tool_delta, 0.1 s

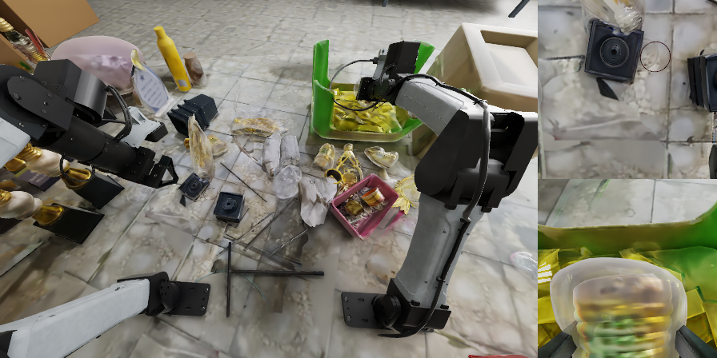R 344 391 586, 14 56 82, 99 -1 -17, 50. L -276 343 217, 8 97 23, 95 -1 -31, 97. Camera 541, -2 87 50, 100 2 0

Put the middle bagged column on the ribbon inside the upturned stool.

R495499522504498497495 L500500500500500500501
